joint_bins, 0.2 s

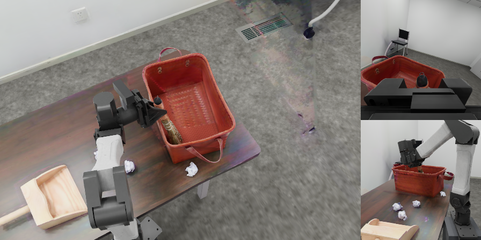R joints -36 88 51 22 68 -1, 198 -341 206, -26 -96 -10, -94 23 27, 25. Camera -246 45 1149, 34 -37 -86, -73 -68 0

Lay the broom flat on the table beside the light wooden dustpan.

124 129 146 112 124 125 0
